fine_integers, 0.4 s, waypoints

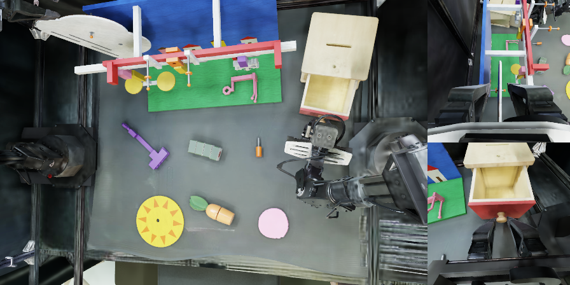R 90 -295 49, 80 -18 -58, -21 -98 1, 24. L 274 205 409, 0 -56 -83, -100 -4 3, 24. Camera 1 -209 875, 5 23 -97, 1 -97 -23
9028,-29492,4940,26845,-2766,13918,2376,27381,20456,40909,19245,-18362,5556,2407

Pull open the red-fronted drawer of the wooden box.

7537,-28983,5041,26928,-2738,13959,0,27358,20467,40907,19244,-18363,5555,2402
